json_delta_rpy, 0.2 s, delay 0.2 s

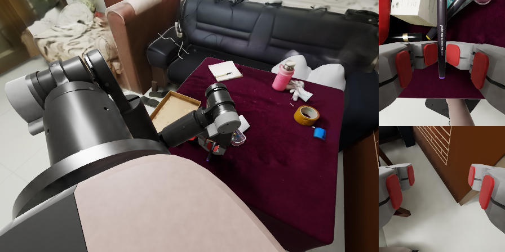R 538 -418 40, 75 -1 -66, -1 -100 1, 106. L 364 375 37, 15 9 -98, 47 -89 -1, 11. Base. Head 58 52. Camera 42 66 776, 33 52 -79, 85 -53 0

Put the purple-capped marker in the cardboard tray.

{"left": {"position": {"x": -6.5, "y": 17.2, "z": 26.7}, "rotation": {"roll": -3.6, "pitch": 6.5, "yaw": 1.6}, "grip": 0.09}}
